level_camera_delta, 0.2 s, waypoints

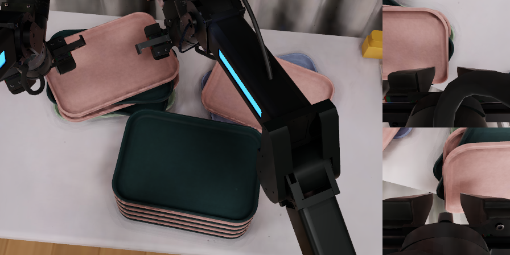R -15 800 575, -29 85 43, -90 -9 -44, 39. L -235 796 497, -7 94 35, -90 10 -43, 39. Camera 898, 3 90 44, 100 -3 0

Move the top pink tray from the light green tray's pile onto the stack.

R497501500500501502501 L499501500501501500501
